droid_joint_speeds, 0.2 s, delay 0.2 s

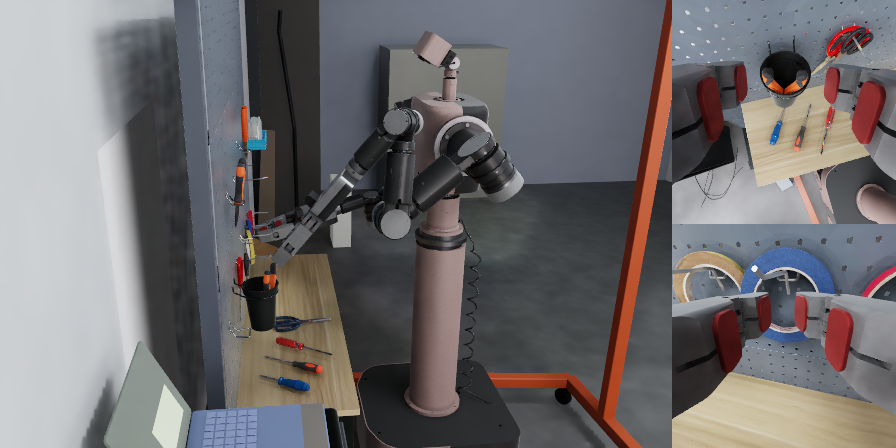R joints -104 86 -142 90 -94 -38 -85, 576 -156 198, 95 25 -21, 25 -97 -4, 34. L joints -142 -85 98 -134 -28 142 -17, 502 413 369, 61 -16 -78, -30 -95 -3, 84. Camera 524 1838 958, -10 -93 -34, -99 10 0

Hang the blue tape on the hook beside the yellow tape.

[-0.48, -0.25, -0.12, 0.39, -0.36, -0.18, 0.11, 0.33, 0.00, 0.00, 0.00, 0.00, 0.00, 0.00, 0.00, 0.21]
